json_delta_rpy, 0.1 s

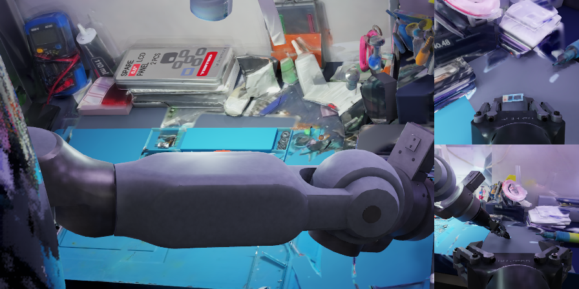R 424 -217 115, 95 16 -27, 17 -99 1, 102. L 622 -172 8, 56 -43 -71, -61 -79 0, 40. Camera -114 -196 852, 67 33 -66, 24 -94 -23

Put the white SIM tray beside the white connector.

{"left": {"position": {"x": 0.3, "y": -0.2, "z": 4.2}, "grip": 0.32}}
